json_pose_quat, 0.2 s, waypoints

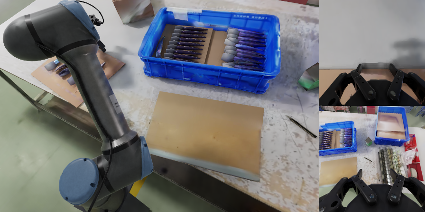R 370 -369 427, 48 -1 -88, -1 -100 1, 88. L 670 768 7, 25 -6 -97, -23 -97 0, 88. Camera -5 1 766, 47 30 -83, 40 -91 -10
{"right": {"position": [0.370, -0.369, 0.427], "rotation": [0.006, 0.969, -0.002, 0.248], "gripper": 0.088}, "left": {"position": [0.670, 0.768, 0.007], "rotation": [0.015, 0.985, -0.115, 0.130], "gripper": 0.088}}

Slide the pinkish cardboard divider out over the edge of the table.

{"left": {"position": [0.654, 0.771, 0.006], "rotation": [0.015, 0.985, -0.115, 0.129]}}
